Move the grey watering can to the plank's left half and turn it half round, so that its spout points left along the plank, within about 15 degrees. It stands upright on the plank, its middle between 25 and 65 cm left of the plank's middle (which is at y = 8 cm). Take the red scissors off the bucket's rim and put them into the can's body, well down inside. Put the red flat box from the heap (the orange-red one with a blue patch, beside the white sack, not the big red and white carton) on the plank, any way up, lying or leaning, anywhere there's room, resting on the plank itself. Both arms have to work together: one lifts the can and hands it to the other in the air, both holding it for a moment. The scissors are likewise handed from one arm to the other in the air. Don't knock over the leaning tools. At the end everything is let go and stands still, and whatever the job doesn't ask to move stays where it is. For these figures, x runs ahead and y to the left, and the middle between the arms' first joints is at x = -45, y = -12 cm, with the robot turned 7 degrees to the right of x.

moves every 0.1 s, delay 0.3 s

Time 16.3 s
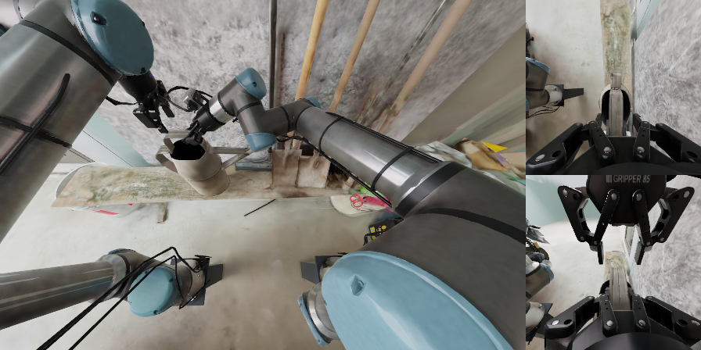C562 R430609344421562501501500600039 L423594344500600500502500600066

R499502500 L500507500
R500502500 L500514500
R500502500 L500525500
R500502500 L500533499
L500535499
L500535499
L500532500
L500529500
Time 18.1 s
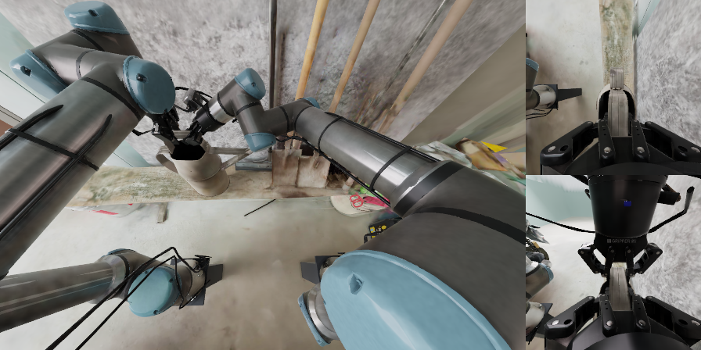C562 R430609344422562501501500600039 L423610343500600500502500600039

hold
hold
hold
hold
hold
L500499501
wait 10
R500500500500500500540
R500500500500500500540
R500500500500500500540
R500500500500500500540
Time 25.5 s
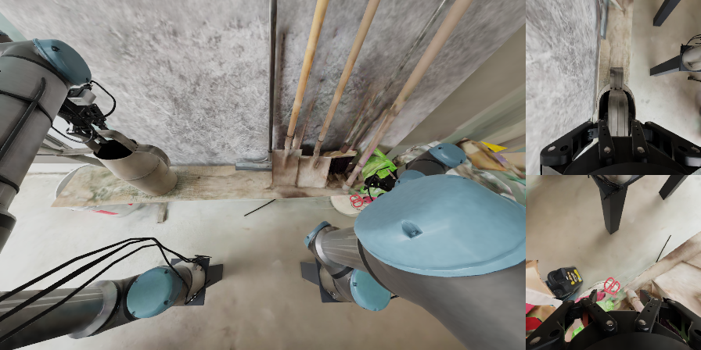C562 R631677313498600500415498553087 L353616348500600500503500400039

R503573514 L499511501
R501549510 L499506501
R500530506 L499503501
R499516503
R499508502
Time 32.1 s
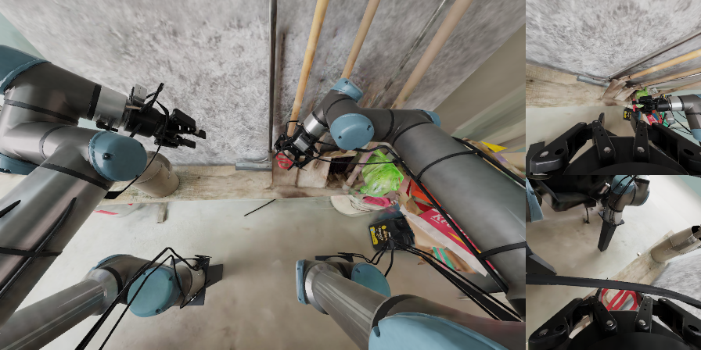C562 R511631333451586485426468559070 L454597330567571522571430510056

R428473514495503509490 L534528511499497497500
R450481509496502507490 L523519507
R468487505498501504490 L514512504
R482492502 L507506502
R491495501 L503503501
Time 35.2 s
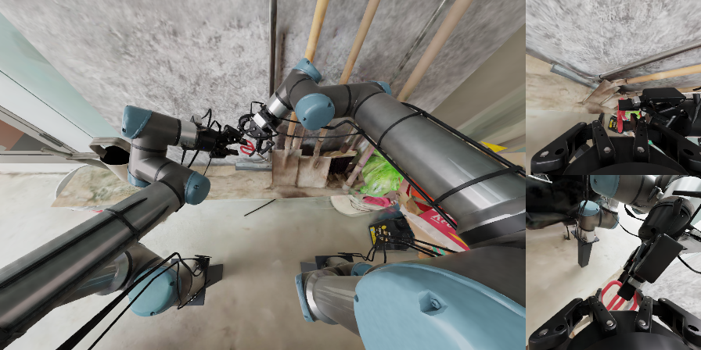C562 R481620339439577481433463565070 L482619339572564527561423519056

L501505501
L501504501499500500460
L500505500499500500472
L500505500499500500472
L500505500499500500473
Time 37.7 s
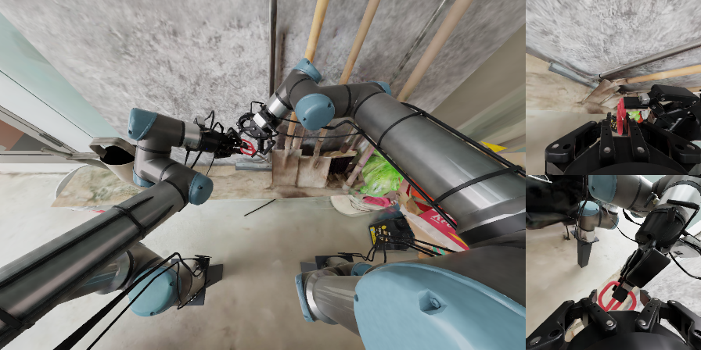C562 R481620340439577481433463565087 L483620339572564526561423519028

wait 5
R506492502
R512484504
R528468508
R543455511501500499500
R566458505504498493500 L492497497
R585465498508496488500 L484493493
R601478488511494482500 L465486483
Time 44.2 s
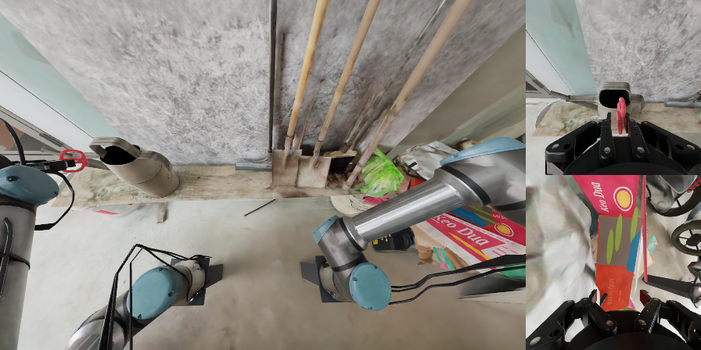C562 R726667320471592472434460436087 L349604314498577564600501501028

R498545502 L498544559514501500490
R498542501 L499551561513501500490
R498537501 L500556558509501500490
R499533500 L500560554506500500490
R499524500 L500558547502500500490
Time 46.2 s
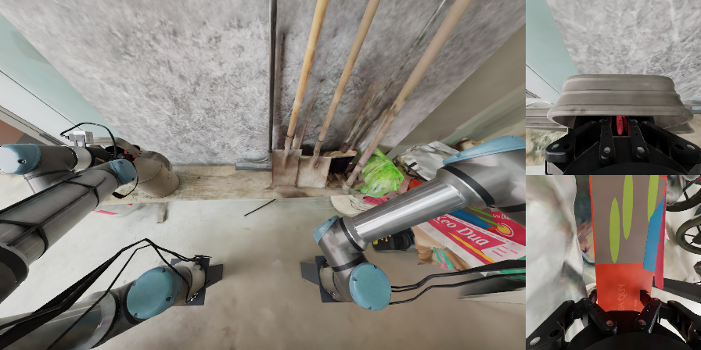C562 R720686316471592472434460436087 L349646349500581558600500501028

R503451502 L500493497500500500506
R502451501 L500486492
R497462500504500495500 L500475486
R492474498507499490500 L499465481
R482482494513498481496 L499460477
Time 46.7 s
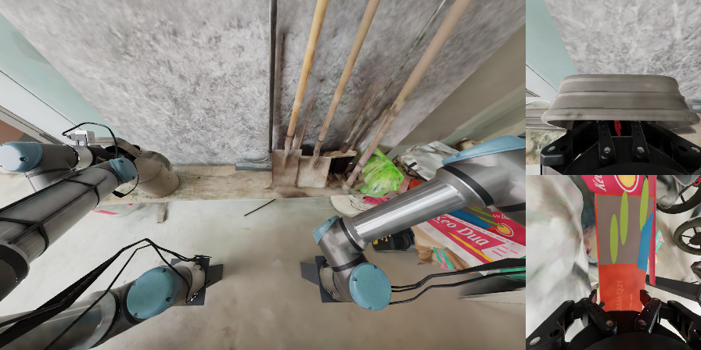C562 R721676317471592472434460436087 L349647349500582557600500501039

R474488491518497474500 L500457475
R466491487523497466492 L500449468500500500512
R460491485527496460492 L500442462500500500512
R456491484530496457491 L501434455500500500523
R453490483531495455492 L501429450501500500523
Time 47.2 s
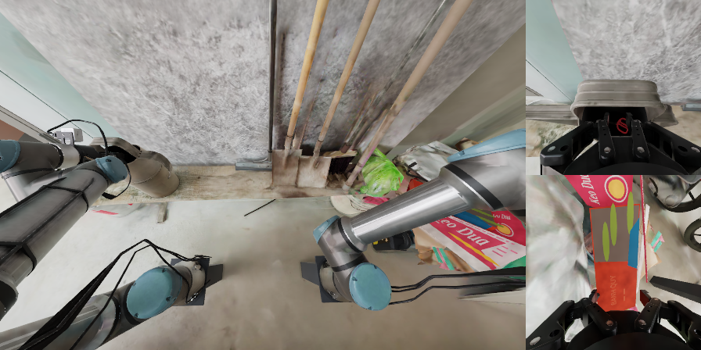C562 R717670316487598482430479432084 L349637343500582557600500501039

R451489483532495454491 L501436454501500500518
R450488482532495453493 L501444460501500500516
R449488482533495451491 L501461472501500500507
R447487482533495450492 L501474482500500500505
R456498486532495453494 L500485490
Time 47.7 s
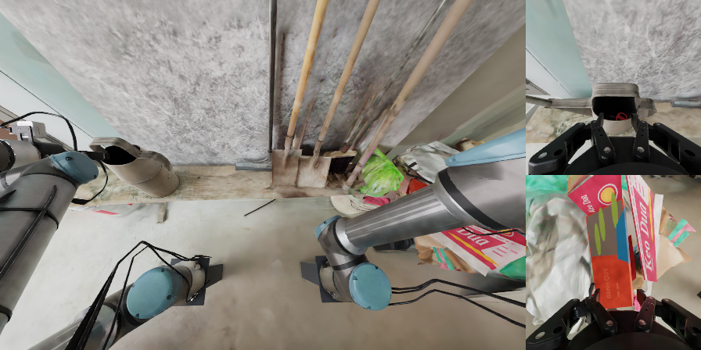C562 R705669312530595512435530430075 L349618330500582557600499501062

R462500489528495459494 L500491495
R468511492528495461500 L500494498
R473511494523495467500 L500496499
R482527498523494468500 L500496500
R490542502524493469500 L500497500
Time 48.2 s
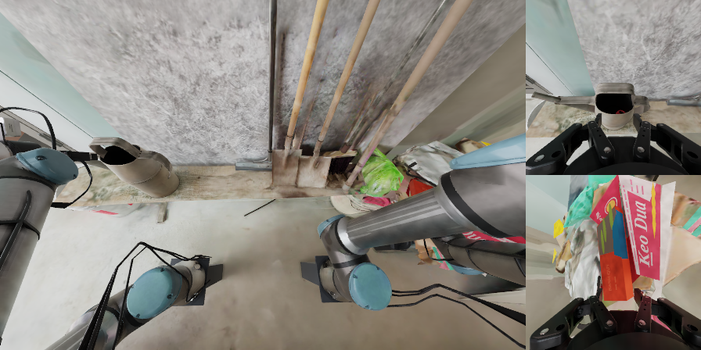C562 R697669309559573534454565440067 L349613326500582557600499501067

R496548505522493473500 L500498500
R499551506519493476500
R499542505515495482500
R498531503510496488500
R497518501505498493500
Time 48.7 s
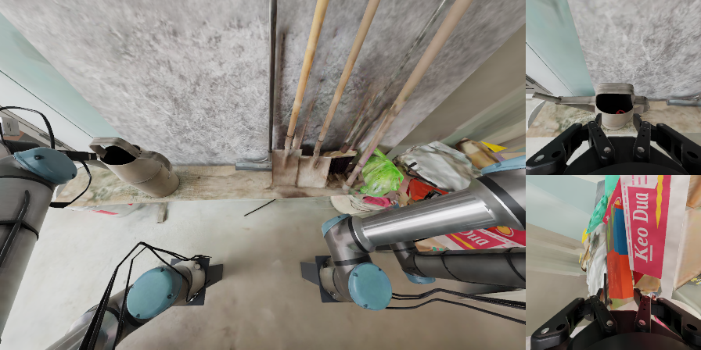C562 R694678310575542551480588456066 L349612325500582557600499501067

R499509500502499496500
R500504500
hold
hold
hold
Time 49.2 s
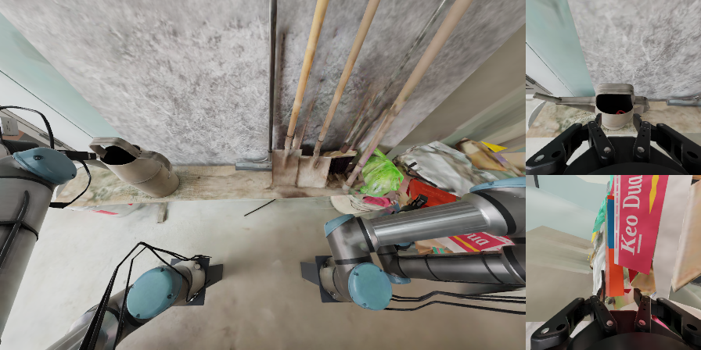C562 R693686310577530557491593463066 L349612325500582557600499501067

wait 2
R506500504
R510501509500499500500
R513503512
R515503513501498500500
R516504513
R516504513
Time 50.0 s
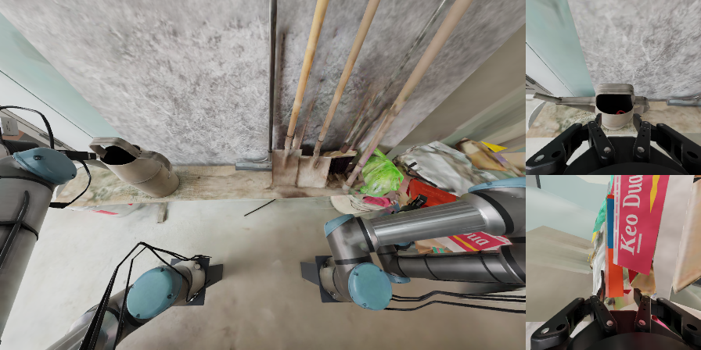C562 R695686311577530557492592463066 L349612325500582557600499501067

R515504513
R515504512
R511503509
R507502506
R504501504500500500460
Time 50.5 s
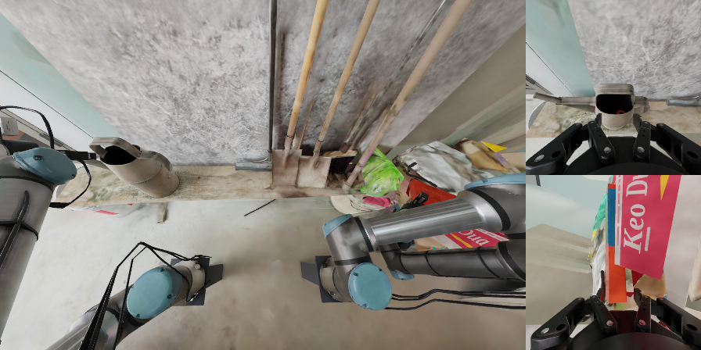C562 R700688315576529558493593463066 L349612325500582557600499501067

R502501502500500500460
R501500501500500501460
hold
R500500500500500501460
R500501500500500501460
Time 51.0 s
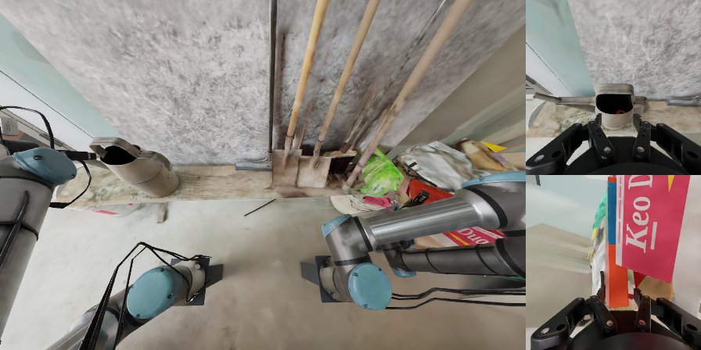C562 R701688317576529558493593463054 L349612325500582557600499501067

R499500500500500500463
R499500500500500500463
R499491499500500500463
R500482499
R500464497
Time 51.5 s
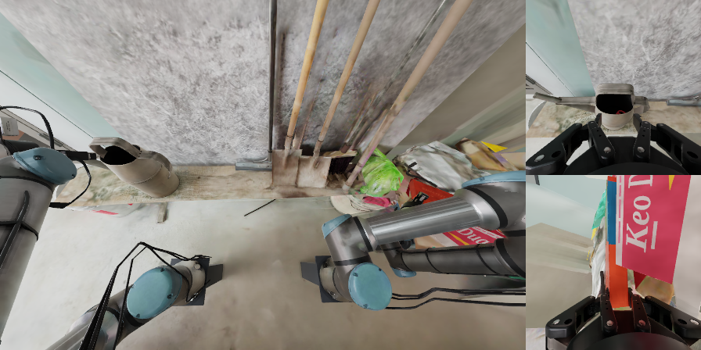C562 R701688317576529558492593463037 L349612325500582557600499501067

R501448496
R501436495500500500464
R500428494500500500466
R500434495500500500466
R499442496500500500467
R499460497
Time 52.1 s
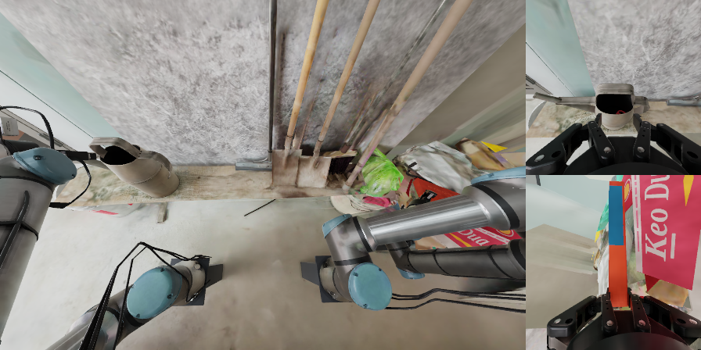C562 R702677316576529558492593463033 L349612325500582557600499501067

R499474498
R499486499
R499493499
R499496499
R499498499
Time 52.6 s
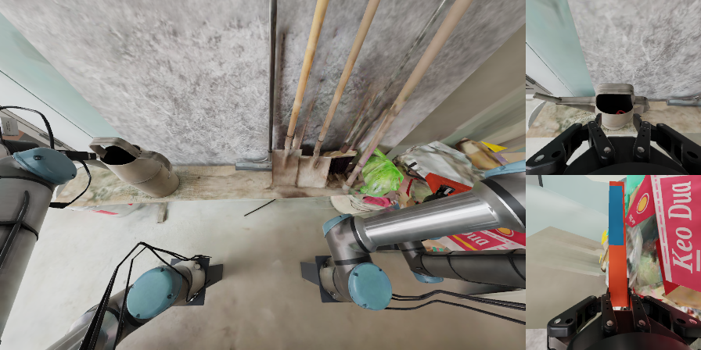C562 R702662315576529558492593463033 L349612325500582557600499501067

R500498500
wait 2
R490493499499500503490
R480487499498500506490
R457475497496500512490
R436464497493500518490
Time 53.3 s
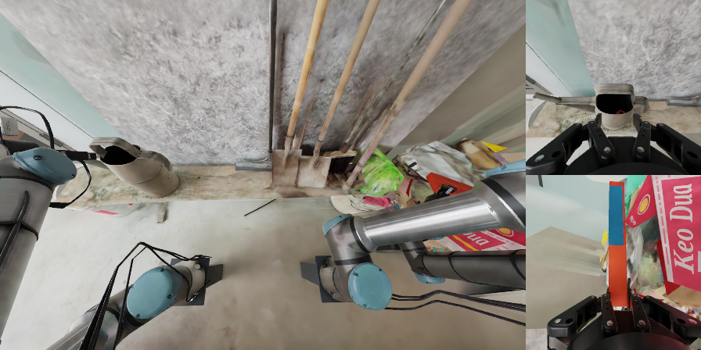C562 R702661315576530558492593463033 L349612325500582557600499501067

R416453495491500524490
R404448495490500527490
R418459495491500522490
R409460495491498522490
R401460495490497523490
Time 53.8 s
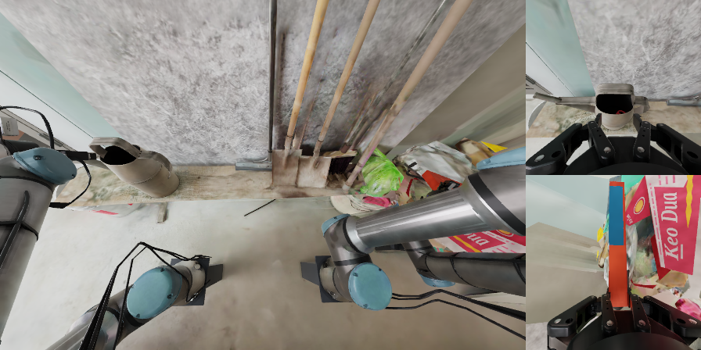C562 R687650314570545556477588458033 L349612325500582557600499501067

R389461497490494522490
R379463498490492522490
R371467500490488519490
R365472501490486517490
R363480502491483513490
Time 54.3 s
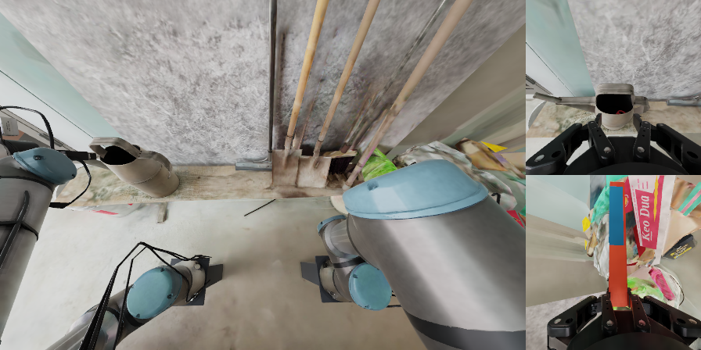C562 R659638314556565552460576449033 L349612325500582557600499501067

R364487504492480510490
R365493505493478507490
R367498506494477505490
R368502506495476503490
R368504506496475502490
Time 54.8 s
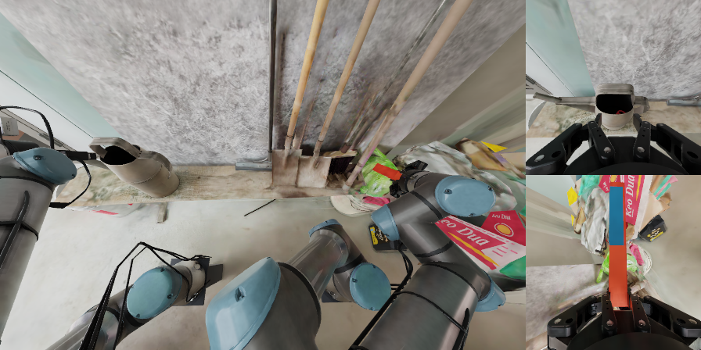C562 R619631316536577553459564435033 L349612325500582557600499501067

R368507505498475502490
R368509504499474502490
R369513502501474502490
R369516500502474502490
R369521498504473502490
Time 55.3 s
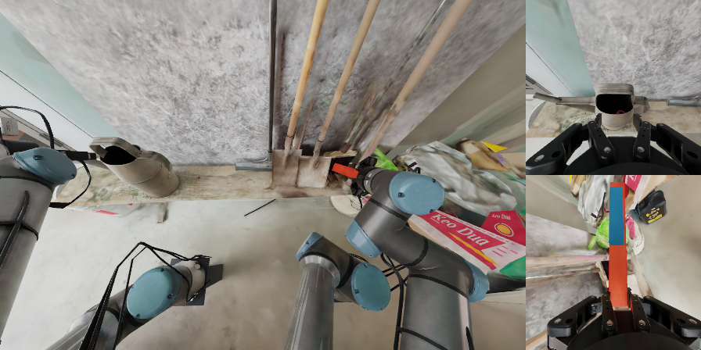C562 R580632319519580557475560424033 L349612325500582557600499501067

R369524496505473502490
R369527495506472502490
R369529493507472502490
R370531492508472502490
R370532491509472502490
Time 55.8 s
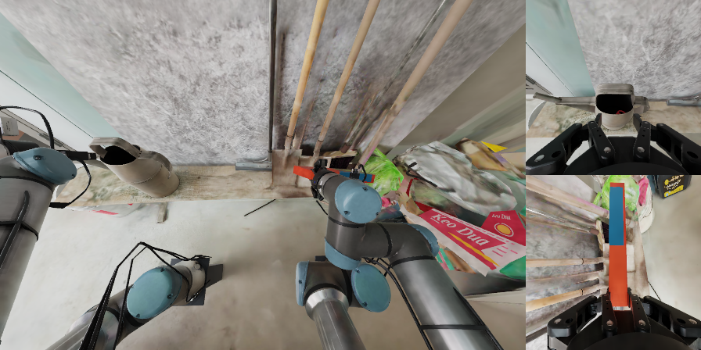C562 R541637320501578563496563422033 L349612325500582557600499501067

R370534491509472502490
R370534491510472502490
R372537491511473503490
R373540491513475504490
R376546491515477506490
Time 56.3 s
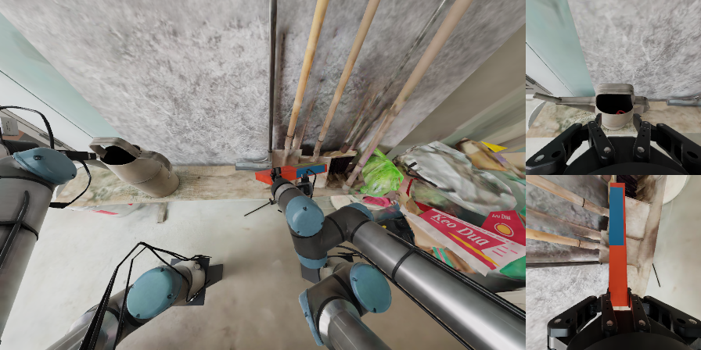C562 R502646319481572566517569430033 L349612325500582557600499501067

R378551492517480508490
R382559492521483510490
R386566493523486512490
R392574493527490515490
R398580493529493518490
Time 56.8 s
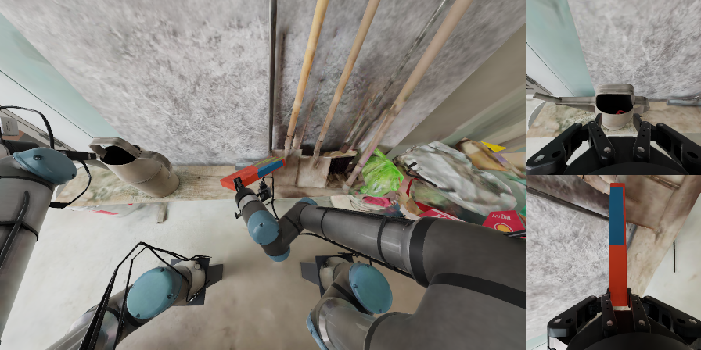C562 R464659319460560569528580447033 L349612325500582557600499501067

R404585493531496520490
R409588492531498522490
R425581492527499520490
R439574492523500517490
R458562493517500512490
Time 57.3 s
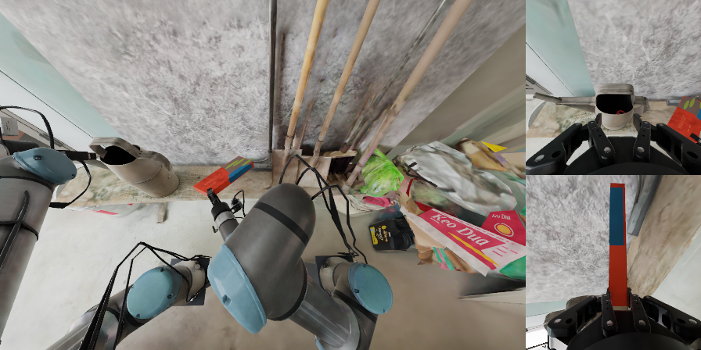C562 R434678319447534578519594472033 L349612325500582557600499501067

R473552495511500508490
R484544497507500505490
R492540498504500503490
R496537499
R499535499
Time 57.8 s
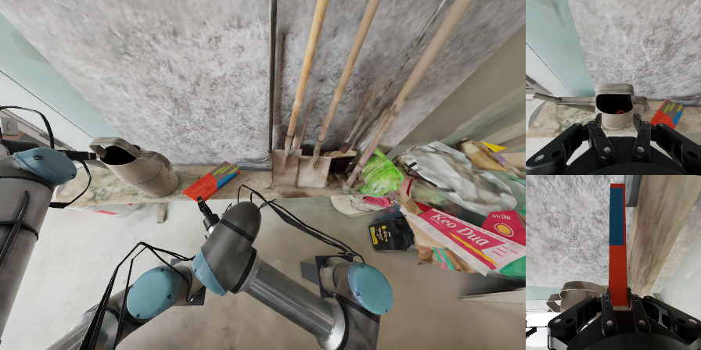C562 R416700317444506582503600495033 L349612325500582557600499501067

R500526499
R500518499
R500511499
R500506500
R500503500
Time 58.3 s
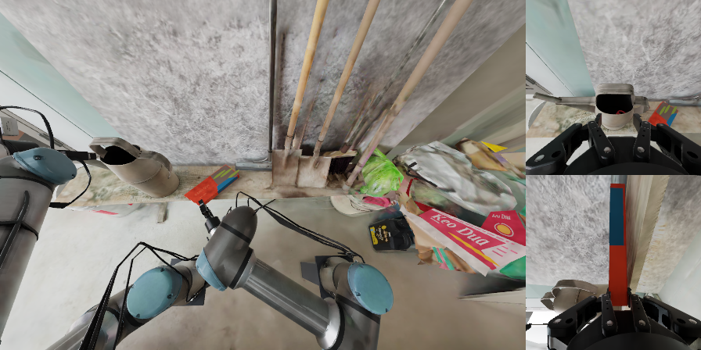C562 R415710317444503582502600497033 L349612325500582557600499501067

hold
hold
hold
R501501500500500500533
R501501499500500500533
R501501499500500500533
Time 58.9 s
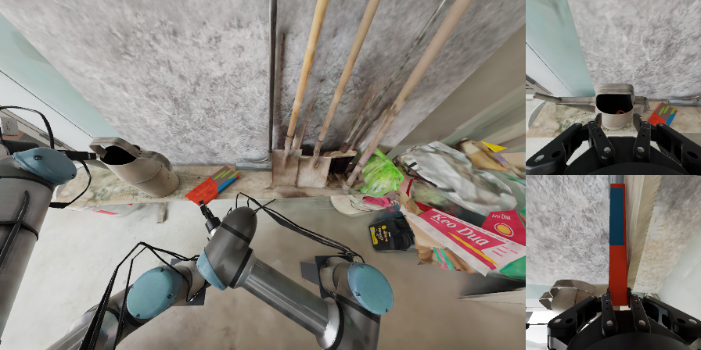C562 R415711317444503582502600497033 L349612325500582557600499501067

R500500500500500500533
R500500500500500500530
R500500500500500500514
hold
hold
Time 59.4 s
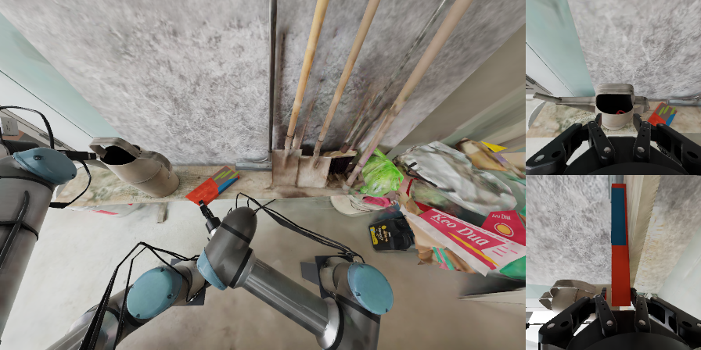C562 R415711317444503582502600497066 L349612325500582557600499501067

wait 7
R505500493497500498500
R510500485495500496500
R518498475490500493500
R523494467487500491500
R527482462483500488500
R529471459479500486500
R526466463480500486500
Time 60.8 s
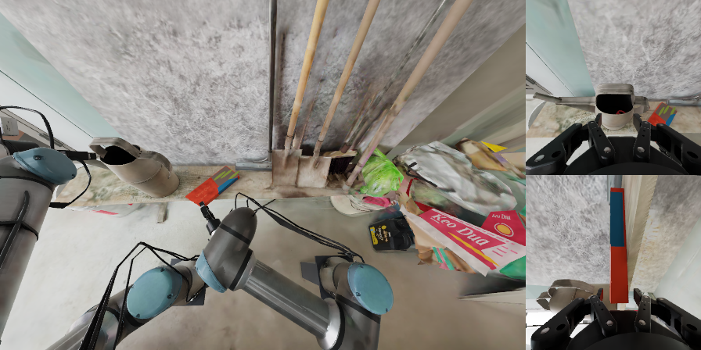C562 R418711313444510582506600492066 L349612325500582557600499501067

R523465468482500487500
R517474477487500491500
R511482485492500494500
R506490491495500497500
R503494496
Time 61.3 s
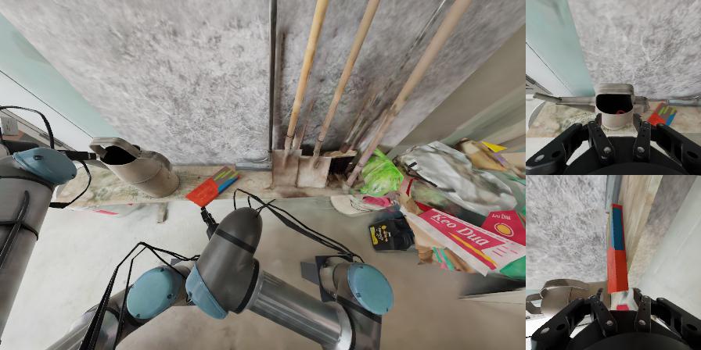C562 R425703303447533578519594473066 L349612325500582557600499501067

R501497498
R500498499
R500498500
hold
R500498500
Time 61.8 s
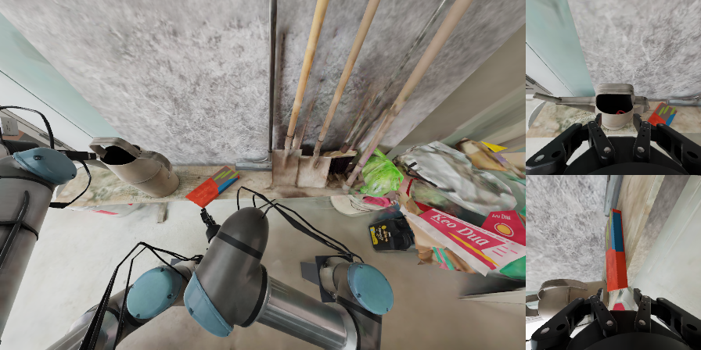C562 R426701300448538576522593469066 L349612325500582557600499501067

hold
hold
hold
hold
hold
